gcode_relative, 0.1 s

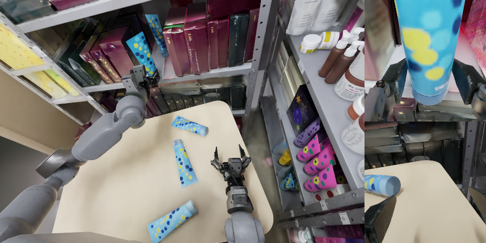R 424 -209 88, 95 14 -26, 15 -99 1, 88. L 704 128 271, 96 12 -26, 12 -99 -1, 50. Camera 148 -206 728, 51 27 -82, 14 -96 -23

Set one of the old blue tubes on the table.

T2 G91 G1 X-10.4 Y5.0 Z-6.9 A0.0 B-0.5 C-0.9 S7.9
